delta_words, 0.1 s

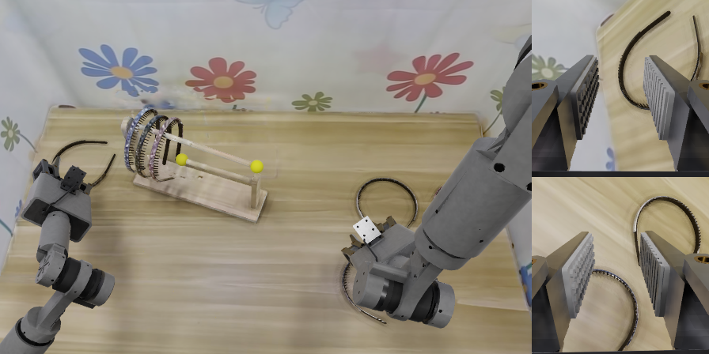R 174 741 295, -1 83 56, 81 -32 49, 30. L -388 757 437, -32 54 78, 71 68 -18, 30. Camera 878, 0 87 49, 100 0 0

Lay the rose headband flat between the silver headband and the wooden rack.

R right 0 open 2 L right 3 up 1 away 1 tipaway 0 open 2
